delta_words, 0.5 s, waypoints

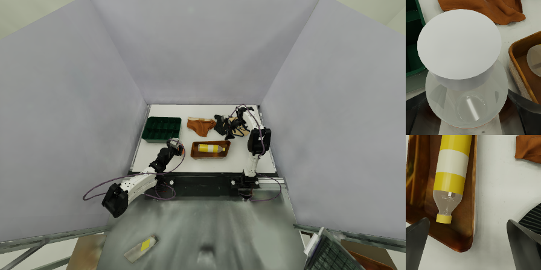R 161 812 497, -79 59 -16, -6 19 98, 90. L -185 845 418, 38 26 89, 92 0 -40, 58. Camera 964, -1 86 52, 100 1 0

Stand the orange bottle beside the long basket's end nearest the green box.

R right 0 tipaway 0 open 1 L left 1 down 7 near 2 tipnear 1 tipleft 1 open 33
